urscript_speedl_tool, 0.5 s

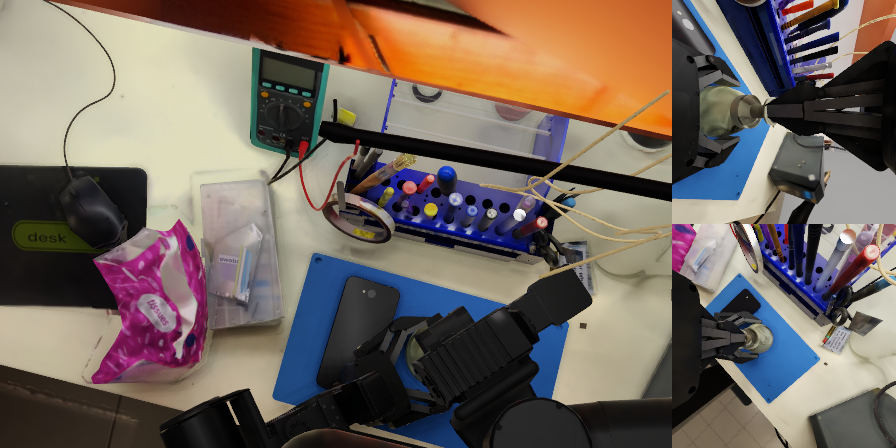R 121 931 0, 0 100 0, 53 0 -85, 0. L 129 1023 1, 85 31 42, 44 0 -90, 77. Camera 1051, 0 99 15, 100 0 0

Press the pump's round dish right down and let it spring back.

speedl(in_tool([0.000, -0.001, 0.010, 0.00, 0.00, 0.00]), a=5) # right
rq_move(255) # right
speedl(in_tool([0.000, 0.000, 0.000, 0.00, 0.00, 0.00]), a=5) # left
rq_move(168) # left
